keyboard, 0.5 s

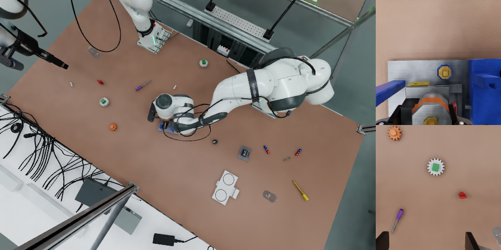R -599 572 405, 7 99 10, -88 1 48, 89. L -142 894 206, -13 99 0, 21 2 98, 56. Camera 971, 0 98 19, 100 1 0

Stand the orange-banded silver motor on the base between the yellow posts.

L> f8 s1 x40
